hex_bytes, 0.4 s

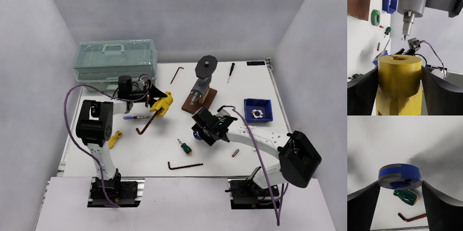R 105 865 403, -5 86 51, 72 39 -58, 64. L -62 791 541, 97 15 18, 13 -98 16, 63. Camera 946, -2 87 50, 100 2 0

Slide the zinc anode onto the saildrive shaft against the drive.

7C468E7C0A02AD4928BA0800800800800800800BDD
